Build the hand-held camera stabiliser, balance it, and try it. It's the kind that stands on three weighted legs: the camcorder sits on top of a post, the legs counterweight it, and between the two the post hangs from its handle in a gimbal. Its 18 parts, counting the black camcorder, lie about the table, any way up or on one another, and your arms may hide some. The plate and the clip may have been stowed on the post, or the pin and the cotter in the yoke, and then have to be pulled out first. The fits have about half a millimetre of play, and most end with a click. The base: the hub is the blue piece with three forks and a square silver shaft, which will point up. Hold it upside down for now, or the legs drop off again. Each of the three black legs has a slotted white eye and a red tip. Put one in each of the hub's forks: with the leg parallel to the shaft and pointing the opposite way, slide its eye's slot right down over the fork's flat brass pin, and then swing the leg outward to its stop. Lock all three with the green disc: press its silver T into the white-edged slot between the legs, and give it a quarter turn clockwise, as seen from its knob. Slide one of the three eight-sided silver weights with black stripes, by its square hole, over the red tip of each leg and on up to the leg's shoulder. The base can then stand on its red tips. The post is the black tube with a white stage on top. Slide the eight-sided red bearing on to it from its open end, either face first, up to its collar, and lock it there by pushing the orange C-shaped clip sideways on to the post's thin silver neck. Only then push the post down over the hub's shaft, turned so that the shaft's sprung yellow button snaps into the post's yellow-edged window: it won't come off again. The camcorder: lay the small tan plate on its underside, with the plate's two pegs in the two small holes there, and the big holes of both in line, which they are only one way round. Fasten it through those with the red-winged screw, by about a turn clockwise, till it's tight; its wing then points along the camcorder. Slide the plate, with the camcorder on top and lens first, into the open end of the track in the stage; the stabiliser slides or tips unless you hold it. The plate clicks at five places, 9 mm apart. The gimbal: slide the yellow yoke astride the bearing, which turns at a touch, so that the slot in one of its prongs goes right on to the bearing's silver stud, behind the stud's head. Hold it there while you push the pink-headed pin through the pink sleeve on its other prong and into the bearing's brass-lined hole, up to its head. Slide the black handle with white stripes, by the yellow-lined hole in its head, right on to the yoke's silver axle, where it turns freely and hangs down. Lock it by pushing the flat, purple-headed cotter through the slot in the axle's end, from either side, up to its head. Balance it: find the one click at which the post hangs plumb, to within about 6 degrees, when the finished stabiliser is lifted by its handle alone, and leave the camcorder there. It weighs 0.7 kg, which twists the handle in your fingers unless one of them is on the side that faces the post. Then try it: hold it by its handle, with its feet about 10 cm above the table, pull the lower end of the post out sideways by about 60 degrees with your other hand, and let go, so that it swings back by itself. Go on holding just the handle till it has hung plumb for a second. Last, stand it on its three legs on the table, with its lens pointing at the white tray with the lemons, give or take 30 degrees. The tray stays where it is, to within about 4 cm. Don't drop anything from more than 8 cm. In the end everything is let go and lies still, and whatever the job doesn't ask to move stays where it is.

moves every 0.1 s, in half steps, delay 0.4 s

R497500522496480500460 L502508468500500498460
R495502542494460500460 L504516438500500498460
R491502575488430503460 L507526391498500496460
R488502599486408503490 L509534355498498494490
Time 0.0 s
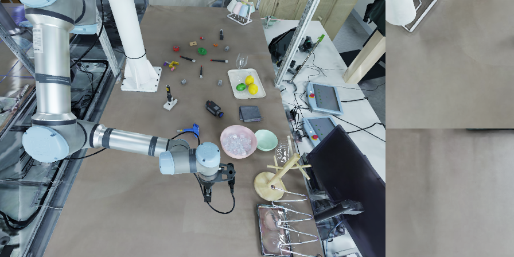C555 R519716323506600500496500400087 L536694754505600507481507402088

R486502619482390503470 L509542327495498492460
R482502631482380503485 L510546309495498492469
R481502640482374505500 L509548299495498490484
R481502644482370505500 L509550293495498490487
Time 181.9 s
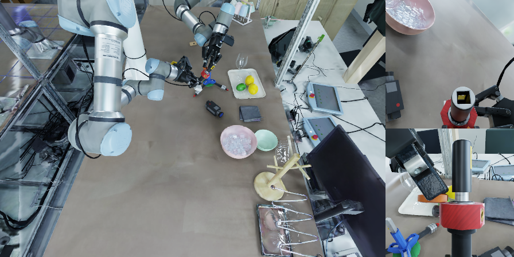C555 R512697474576557530529512405027 L521678480466571438424441473033

L505500492
L505500490498498498490
L505500490
L505500490
L505500490
L505500490
L503500490
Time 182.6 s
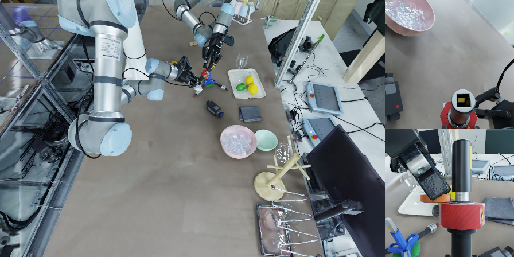C555 R512697474576557530529512405027 L522678479467571438424441473033

L505500488
L505502488
L505502486
L505502486
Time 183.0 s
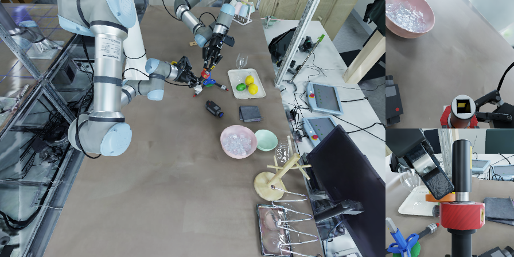C555 R512697474576557530529512405027 L522678478467571437424441473033

L505502484
L505502484
L505502484
L503502486
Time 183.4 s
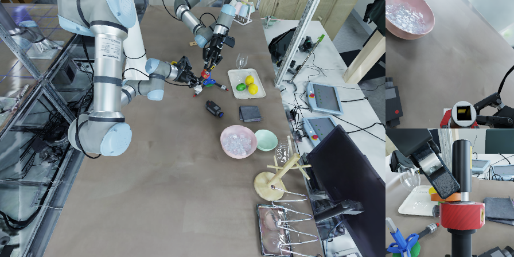C555 R512697474576557530529512405027 L523678476467571437424441473033

L503502486
L503502488
L503502488
L503502490
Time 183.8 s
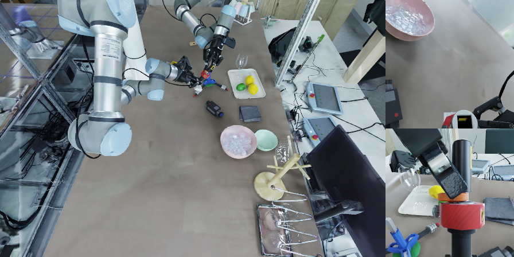C555 R512697474576557530529512405027 L523678474467571437424441473033

L501502492
L502500494
hold
hold
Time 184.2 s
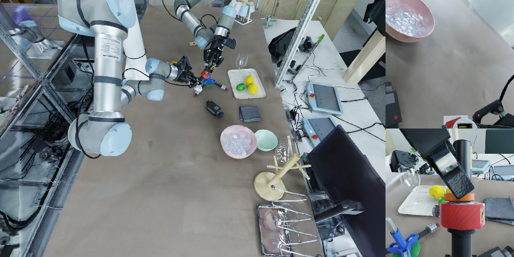C555 R512697474576557530529512405027 L524678473467571437424441473033

hold
hold
L500500498500500500517
L498500498500500500517
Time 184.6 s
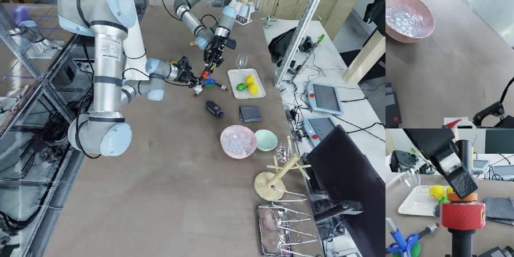C555 R512697474576557530529512405027 L524678472467571437424441473033

L498500500500500500517
L498500500500500500517
L498500500500500500517
L500500500500500500505
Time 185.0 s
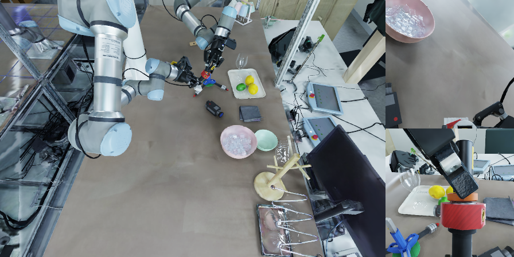C555 R512697474576557530529512405027 L524678472467571437424441473033

hold
hold
hold
hold
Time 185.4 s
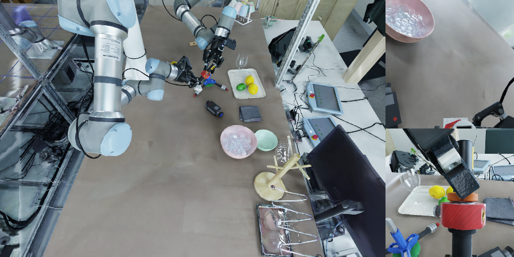C555 R512697474576557530529512405027 L524678472467571437424441473050

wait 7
L509484513
L516468529
L524454557498500496500
L529448580498500494500
L523466611493500484500
L515484635490498477500
R505492512518506505490 L504514660488498467500
R510486523537512512490 L495536677485498459500
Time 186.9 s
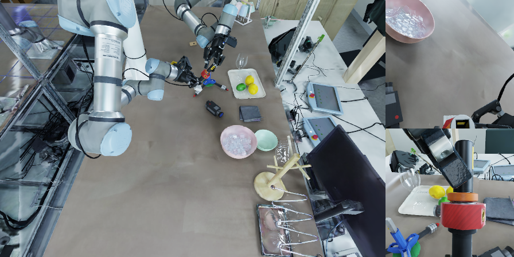C555 R512697474576557530529512405027 L526675476468571437424441473050

R517474541563522520490 L488550691483498453500
R522466555584528525490 L485558699483500449500
R526458564600534530490 L481558704481500449500
R529454572610538533490 L479558706481500447500
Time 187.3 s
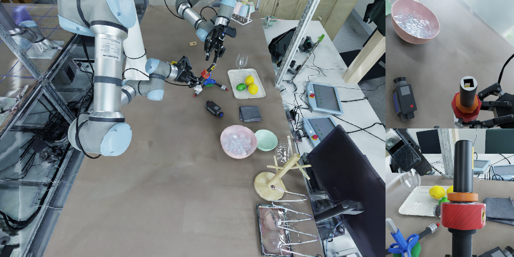C555 R512696475576557532528515405027 L527674492475571434418448475050

R529452574616540535490 L481556708481500447500
R529450576619540536490 L481554708481500447500
R531448576621540536490 L481550706481500449500
R531448576621540536490 L483548704481500451500
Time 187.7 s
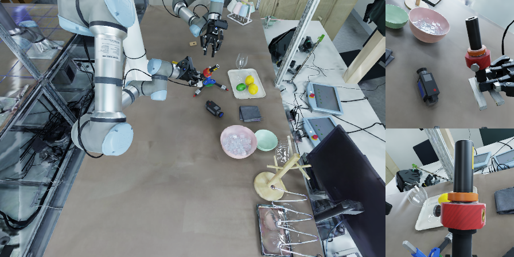C555 R515692481575551542513550415027 L526682516490569429409465478050

R531448576621542536490 L484542685483500455500
R531448576621542536490 L485536667485498459500
R531450576623542536490 L488524619490498471500
R531450576623542536490 L491514577493500480500
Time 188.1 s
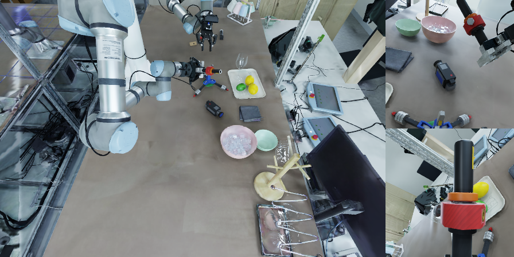C555 R518686491576539552491586449027 L524689541505564423403484480050

R531450574623542536490 L495506542495500490500
R531450574623540536490 L497502520
R529450574621540536490 L499498510
R529450574621540536490 L498498504
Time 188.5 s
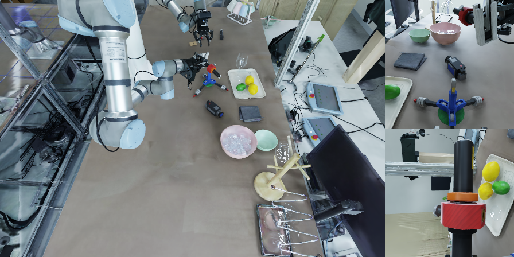C555 R522680500581523554472596500027 L523693560515558420402498480050

R529452574621542536490
R529452572621542536490
R526456568612538533490
R526460562604536529490
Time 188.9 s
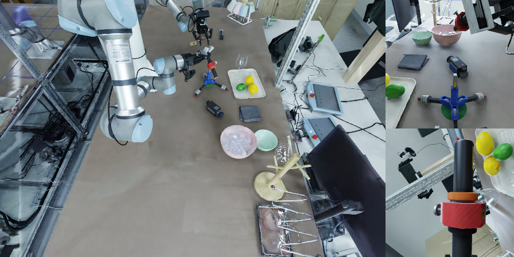C555 R526673509587510547463577552027 L522694562516557419402500481050

R521468553586530525490
R517474545571526519490
R512494533551518515490
R510512523537512510490
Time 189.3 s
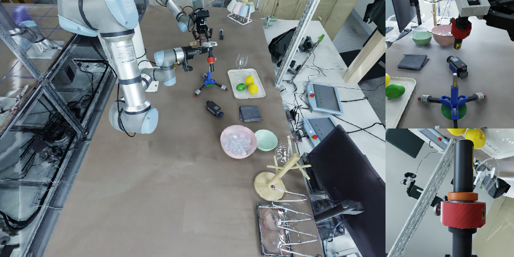C555 R529668517594503535466537587027 L522693562516557419402500481050

R505528516522508507490
R503540510512504503490
R502534506506502502490
R500524504
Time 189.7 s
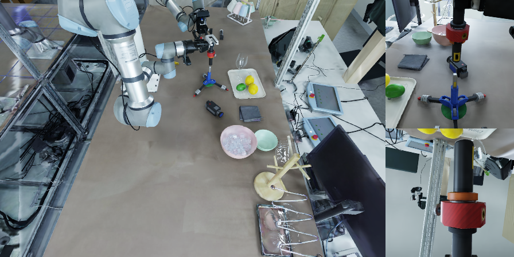C555 R531665522596502527473510596027 L522693562516557419402500480050

R500514502
R500506502
hold
hold
